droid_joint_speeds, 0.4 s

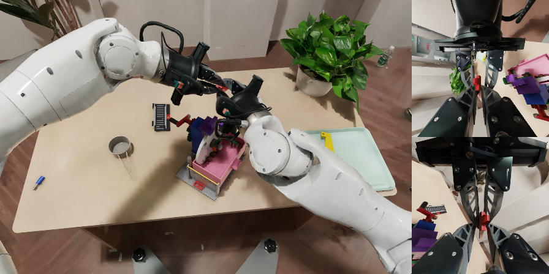R joints -52 -47 44 -122 3 51 4, 535 -52 327, 90 35 -25, 40 -50 77, 17. L joints -15 -55 15 -77 -26 -30 -40, 528 -36 342, 15 -79 -60, -40 50 -77, 5. Camera 83 16 816, 53 -2 -85, -5 -100 0

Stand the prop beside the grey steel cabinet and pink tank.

[-0.15, 0.16, 0.12, -0.30, 0.07, 0.10, -0.04, 0.79, 0.00, 0.00, 0.00, 0.00, 0.00, 0.00, 0.00, 1.00]
